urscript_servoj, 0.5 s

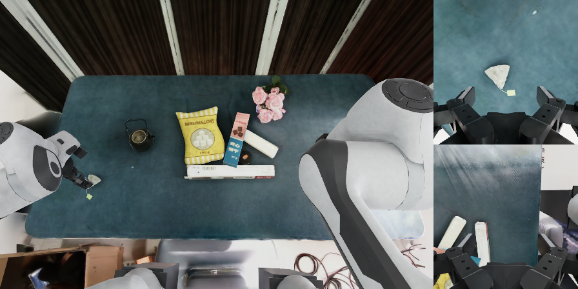R joints 1 -40 -1 -155 -1 113 46, 323 -251 288, -3 -1 -100, -100 0 3, 85. L joints 21 -5 12 -156 2 151 22, 342 472 113, 2 1 -100, -57 -82 -2, 85. Camera 135 -5 872, 41 3 -91, 4 -100 -1
servoj([0.0170, -0.6972, -0.0105, -2.7029, -0.0161, 1.9738, 0.7998]) # right
rq_move(0) # right
servoj([0.3738, -0.0922, 0.2099, -2.7160, 0.0276, 2.6417, 0.3766]) # left
rq_move(0) # left

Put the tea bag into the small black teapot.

servoj([0.3789, 0.1120, 0.2110, -2.6497, -0.0599, 2.7571, 0.3016]) # left
